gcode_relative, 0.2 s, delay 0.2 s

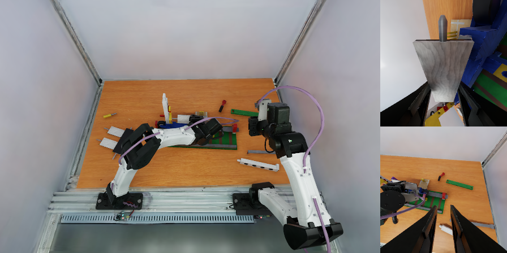R 264 -268 277, 75 11 -65, 14 -99 -1, 23. L 374 -25 108, 85 21 -49, -51 6 -86, 45. Camera -173 -9 944, 52 0 -85, 0 -100 0

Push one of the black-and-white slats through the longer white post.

T1 G91 G1 X0.0 Y0.0 Z0.0 A0.0 B0.0 C0.0 S23.2
T2 G91 G1 X0.5 Y1.7 Z1.0 A0.0 B0.0 C0.0 S34.7
